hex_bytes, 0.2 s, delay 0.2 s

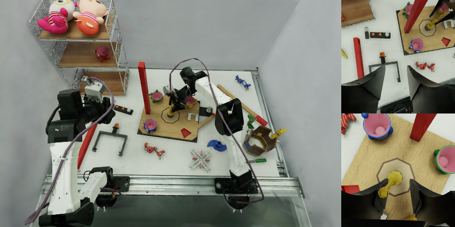R 28 859 551, -74 64 -22, -31 -2 95, 41. L -238 660 397, 32 57 76, 94 -11 -32, 45. Camera 953, 2 86 51, 100 -3 0

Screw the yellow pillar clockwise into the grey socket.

8038057FD8018047F983E800800800800800800792
